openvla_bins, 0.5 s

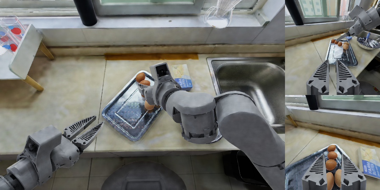R 23 -50 577, -25 -27 93, 94 -31 16, 69. L -163 97 482, 44 -36 83, 85 47 -24, 29. Base. Camera 560, 0 -46 -89

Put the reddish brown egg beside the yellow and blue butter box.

120 125 162 129 131 134 146 128 128 128 128 128 128 65 128 128 128
